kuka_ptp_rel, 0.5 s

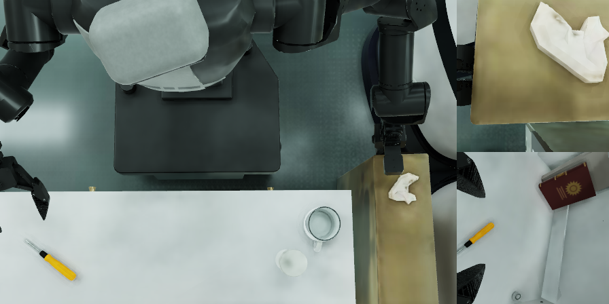R joints 19 -8 -28 -153 17 71 60, 373 -340 222, 77 22 -60, 27 -96 0, 92. L joints 33 44 5 -84 36 36 0, 169 565 -156, 26 19 -95, -1 -98 -20, 3. Camera 393 103 1426, -15 0 -99, 1 100 0

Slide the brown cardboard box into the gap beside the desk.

L: PTP_REL {A1 -0.69, A2 0.19, A3 0.31, A4 -1.80, A5 0.98, A6 2.08, A7 1.05}
L: GRIP(3.9)
